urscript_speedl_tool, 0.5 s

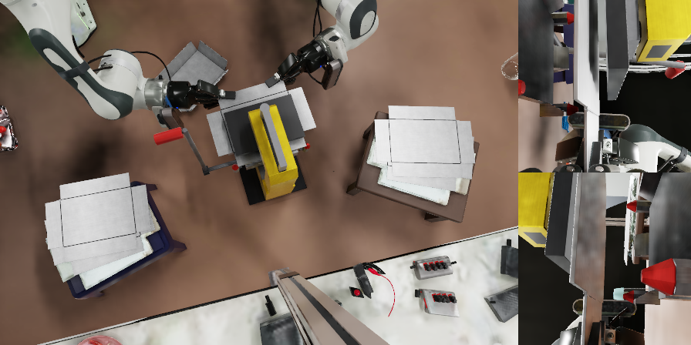R -78 865 398, 100 -5 -5, 5 100 -4, 3. L 31 864 435, -82 -2 -57, 0 -100 4, 3. Camera 1078, 0 98 21, 100 0 0

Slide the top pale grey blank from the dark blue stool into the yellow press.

speedl(in_tool([0.005, 0.001, 0.003, 0.00, 0.00, 0.00]), a=5) # right
rq_move(255) # right
speedl(in_tool([0.006, -0.001, 0.003, 0.00, 0.00, 0.00]), a=5) # left
rq_move(255) # left
